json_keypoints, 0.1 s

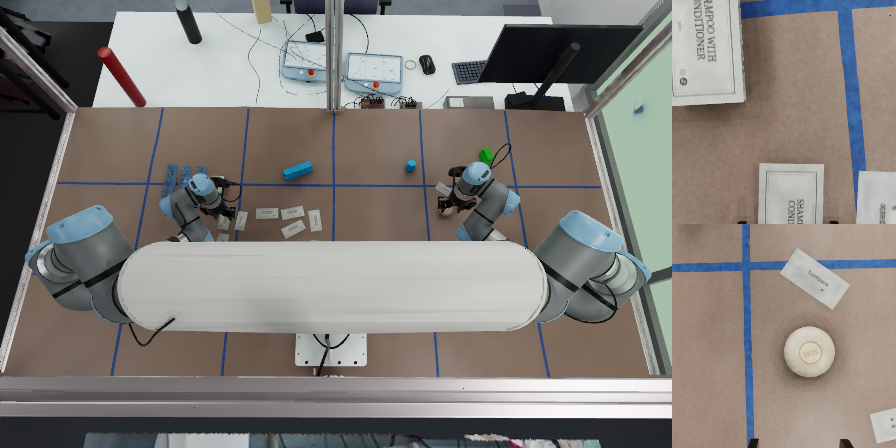R 427 -459 140, 0 0 -100, -5 -100 0, 58. L 446 451 19, 0 0 -100, -12 -99 0, 58. Camera -160 4 1564, 35 -1 -94, -1 -100 1
{"right": {"points": [426.9, -459.4, 259.8, 428.7, -419.8, 139.9, 425.1, -498.2, 139.7]}, "left": {"points": [445.7, 450.7, 139.5, 441.0, 411.7, 19.6, 450.5, 489.4, 19.4]}}

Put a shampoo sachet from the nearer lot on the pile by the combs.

{"right": {"points": [426.9, -459.4, 259.8, 428.6, -420.1, 139.9, 425.0, -497.9, 139.7]}, "left": {"points": [443.6, 450.0, 138.5, 438.7, 410.9, 18.6, 448.4, 488.5, 18.4]}}
